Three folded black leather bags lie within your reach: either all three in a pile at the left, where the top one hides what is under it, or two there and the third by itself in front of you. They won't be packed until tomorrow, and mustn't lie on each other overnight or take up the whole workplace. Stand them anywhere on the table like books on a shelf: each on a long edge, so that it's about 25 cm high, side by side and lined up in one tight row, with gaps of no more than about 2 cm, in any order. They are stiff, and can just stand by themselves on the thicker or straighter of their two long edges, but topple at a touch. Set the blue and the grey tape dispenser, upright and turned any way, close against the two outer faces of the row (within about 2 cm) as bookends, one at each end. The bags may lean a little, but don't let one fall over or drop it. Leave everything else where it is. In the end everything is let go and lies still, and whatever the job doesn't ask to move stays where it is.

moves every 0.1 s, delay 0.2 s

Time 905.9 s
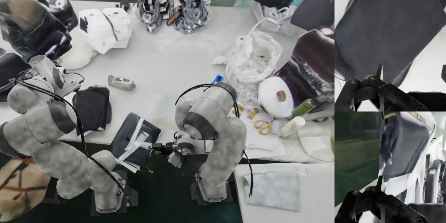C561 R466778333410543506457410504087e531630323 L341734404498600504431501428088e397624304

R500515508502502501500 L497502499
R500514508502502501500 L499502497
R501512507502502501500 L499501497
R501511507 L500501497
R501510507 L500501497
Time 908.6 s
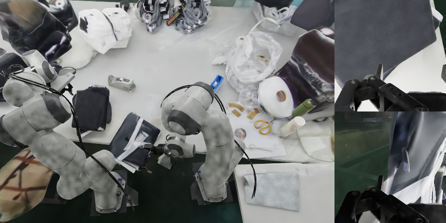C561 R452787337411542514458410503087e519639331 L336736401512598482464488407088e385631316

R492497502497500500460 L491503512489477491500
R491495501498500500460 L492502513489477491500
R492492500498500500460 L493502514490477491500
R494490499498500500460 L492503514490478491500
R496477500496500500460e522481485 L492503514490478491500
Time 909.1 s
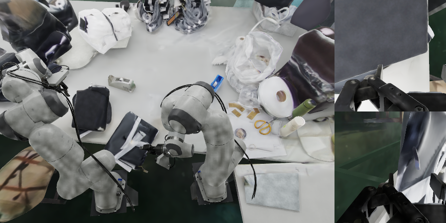C561 R451787338411543515458410504056e520639331 L332737400527592472490473404088e377638324

R497465501495500499460e533471473 L492503514490478491500
R499454502494500499460 L492504514490478491500
R502446503494500499460 L492504514490478492500
R501442503494500500460 L492505515490478492500
R499442503494500500460 L493505515490479492500
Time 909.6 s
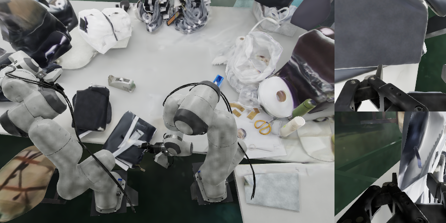C561 R449779339411543514458410509046e527633326 L329739400544584468513459410088e369648331

R494444504494500500460 L493506515491479492500
R490448505494499499462 L492506515491479493500
R493462502495499499466 L494505514493484495500
R490464502494499497469 L494505514493483494500
R485461503494499498470 L494505514492482494500
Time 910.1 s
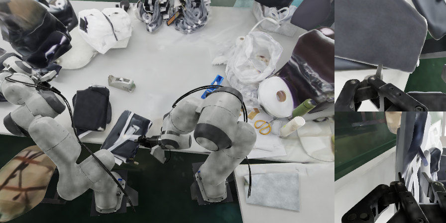C561 R445761342410542514460410514030e539625312 L327742400559575470531445422088e361658335

R484465501495498499470 L495504514494485495500
R478459504494498495490 L494506513493484495500
R474456506492498490490 L494507513492483494500
R475458505493499490490 L495505513494485495500
R473454508493499488490 L494507513493484495500
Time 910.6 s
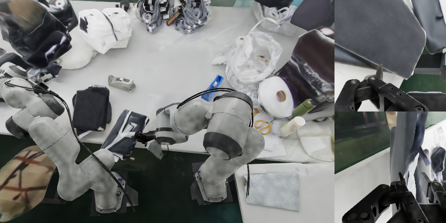C561 R441753345414550510453414520029e544623305 L326744401569568475541434437088e356667336

R474455508492499486490 L494508513492482495500
R478460508494499489490 L496505512494487496500
R483467506497501493490 L497504511497491497500
R493467511498499494490 L497504512497491497500
R499472511499498496490 L498501512498493498500
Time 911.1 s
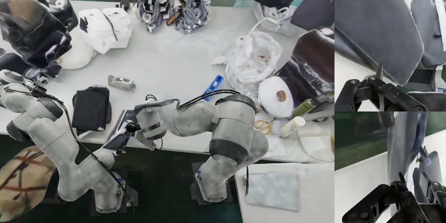C561 R434743348424564503438426526029e546622302 L324747401577561482547426452088e351673336

R505465518499497494490 L497503511497491498500
R505468515499498496490 L498502510498493498500
R509463518499496494490 L497504510497491497500
R514459519498494493490 L497505510496489497500
R519454523498492491490 L496507510494487496500
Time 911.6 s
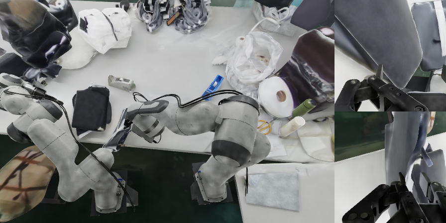C561 R436739354431572499430433524029e549622301 L323748402580558486549423460088e349676335

R523451527498491491490 L496508510494486496500
R518457521499494494490 L496506510496489497500
R519459523499495495490 L496507510495489497500
R520462524499494494490 L496507511495487497500
R523463528499493492490 L496508512494486497500
